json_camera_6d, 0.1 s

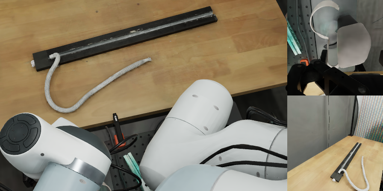R -188 205 854, 1 43 90, -98 18 -8, 88. Camera 1057, 0 -44 -90
{"arm": {"position": [-0.188, 0.205, 0.854], "rotation": [0.192, 0.884, -0.425, -0.981, 0.176, -0.078], "gripper": 0.088}}

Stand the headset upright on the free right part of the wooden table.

{"arm": {"position": [-0.190, 0.215, 0.879], "rotation": [0.222, 0.876, -0.427, -0.975, 0.201, -0.096], "gripper": 0.088}}
